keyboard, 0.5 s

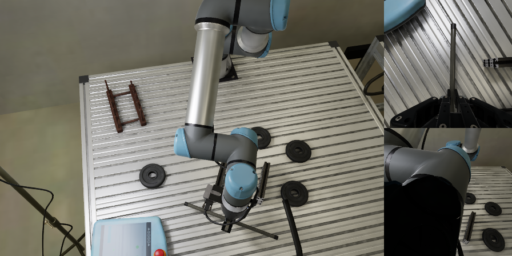R 116 1073 355, -1 100 0, 36 0 93, 11. Camera 1126, 0 84 55, 100 0 0

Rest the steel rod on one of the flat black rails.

> d76 r39 w85 q4 x11
